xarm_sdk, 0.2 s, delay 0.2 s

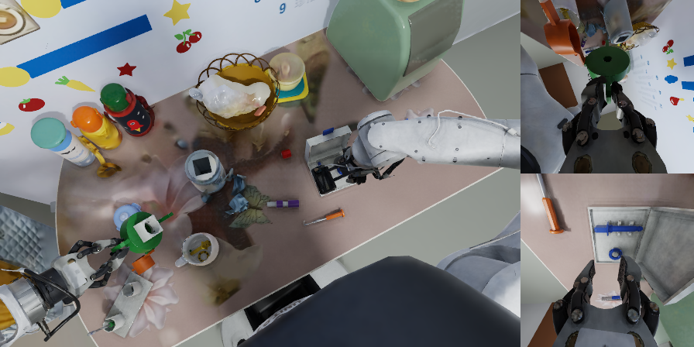R 275 -345 67, 1 6 -100, 98 -22 -1, 43. L 379 200 281, 13 -81 -58, 97 -3 25, 8. Camera 213 -20 914, 22 -14 -97, -54 -84 0
right.set_servo_cartesian([275.2, -344.8, 66.9, -179.7, -3.7, 77.6])
right.set_gripper_position(301)
left.set_servo_cartesian([379.0, 199.9, 280.8, 156.6, 51.0, 69.9])
left.set_gripper_position(60)

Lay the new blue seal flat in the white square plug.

right.set_servo_cartesian([288.8, -355.2, 68.1, -179.8, -0.6, 77.9])
right.set_gripper_position(304)
left.set_servo_cartesian([378.8, 200.0, 280.6, 156.6, 51.0, 69.9])
left.set_gripper_position(0)
